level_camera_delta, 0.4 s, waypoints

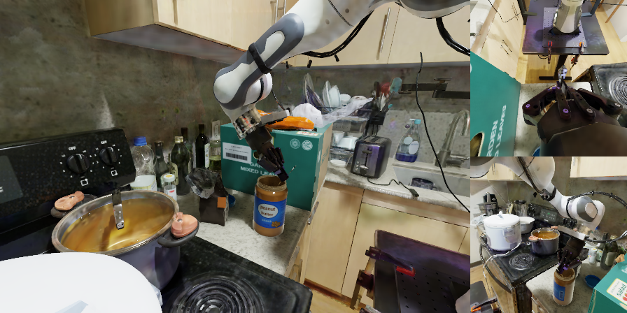R 151 254 590, 55 76 -35, -53 0 -85, 10. Camera 451, 1 31 95, 100 -2 0

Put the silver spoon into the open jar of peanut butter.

R499501500499500501490
